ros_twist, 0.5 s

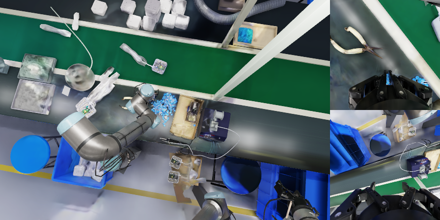R 374 -442 428, 48 1 -87, -1 100 1, 88. L 466 401 27, 0 1 -100, 95 -32 0, 11. Camera 271 163 1338, 14 9 -99, 50 -87 0

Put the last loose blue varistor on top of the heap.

right_twist: {linear: {x: 0.000, y: 0.000, z: 0.000}, angular: {x: 0.00, y: 0.00, z: 0.00}}
right_gripper: {position: 0.088}
left_twist: {linear: {x: 0.000, y: 0.000, z: 0.036}, angular: {x: 0.00, y: 0.00, z: 0.00}}
left_gripper: {position: 0.000}
